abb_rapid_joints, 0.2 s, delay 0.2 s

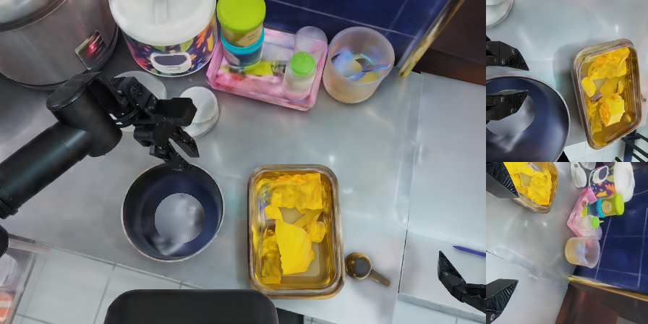R joints 35 -8 -60 -139 -4 41 74, 263 -447 304, 75 29 -60, 37 -93 0, 103. L joints -51 39 -63 -87 4 25 -78, 422 97 164, -25 -46 -85, -96 24 15, 29. Camera 141 -48 1115, 29 2 -96, 8 -100 0
T_ROB_R: MoveAbsJ [34.7,-8.0,-59.7,-138.6,-4.4,41.1,74.0], vmax, fine, tool0;
T_ROB_R: g_MoveTo 103.0;
T_ROB_L: MoveAbsJ [-51.2,39.2,-62.6,-87.3,3.6,25.0,-77.6], vmax, fine, tool0;
T_ROB_L: g_MoveTo 29.0;

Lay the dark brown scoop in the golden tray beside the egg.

T_ROB_L: MoveAbsJ [-52.6,41.9,-60.0,-89.3,4.1,25.2,-81.4], vmax, fine, tool0;
T_ROB_L: g_MoveTo 29.6;
